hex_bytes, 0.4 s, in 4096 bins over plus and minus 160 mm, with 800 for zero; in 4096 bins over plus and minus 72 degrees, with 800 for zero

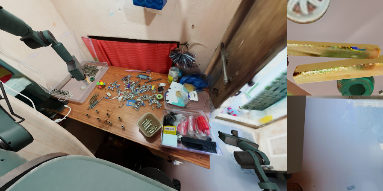R 516 775 183, 20 81 55, 94 -2 -33, 86. L -435 432 473, 1 100 1, -49 -1 87, 68. Base. Head 20 55. Camera 467, -8 80 59, 100 10 0

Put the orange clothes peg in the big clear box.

8008008008008008000008017E988780D803807054800800800800800
